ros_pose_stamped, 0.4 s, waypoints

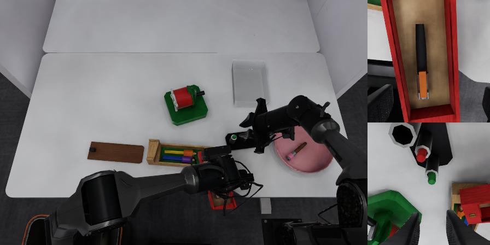R 301 -191 136, 14 45 -88, -99 13 -9, 26. L 140 -118 103, 7 -11 -99, 11 -99 12, 88. Camera -4 -4 876, 41 0 -91, 0 -100 0
right_pose: {position: {x: 0.3006, y: -0.1910, z: 0.1360}, orientation: {x: -0.648, y: 0.722, z: 0.125, w: 0.209}}
right_gripper: {position: 0.0258}
left_pose: {position: {x: 0.1403, y: -0.1178, z: 0.1027}, orientation: {x: 0.996, y: 0.057, z: 0.030, w: 0.057}}
left_gripper: {position: 0.0875}

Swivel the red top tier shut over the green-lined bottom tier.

right_pose: {position: {x: 0.3007, y: -0.1909, z: 0.1361}, orientation: {x: -0.648, y: 0.722, z: 0.125, w: 0.210}}
right_gripper: {position: 0.0264}
left_pose: {position: {x: 0.1253, y: -0.1169, z: 0.1004}, orientation: {x: 0.985, y: 0.122, z: 0.108, w: 0.058}}
left_gripper: {position: 0.0888}
